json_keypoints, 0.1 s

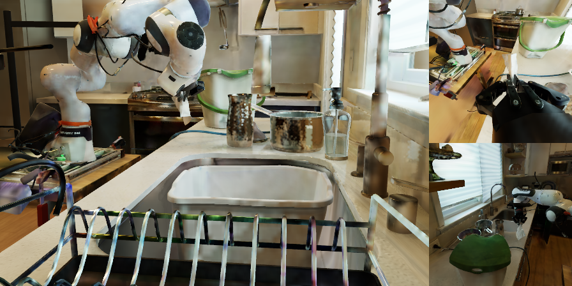R 513 -230 151, -33 80 -50, 92 38 0, 9. Camera 907 -1489 252, -22 96 -19, 98 22 0
{"arm": {"points": [552.8, -326.7, 211.2, 500.0, -235.9, 151.4, 526.7, -224.9, 151.4]}}

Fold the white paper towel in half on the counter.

{"arm": {"points": [552.3, -325.9, 211.3, 503.5, -233.5, 151.5, 522.0, -225.8, 151.5]}}
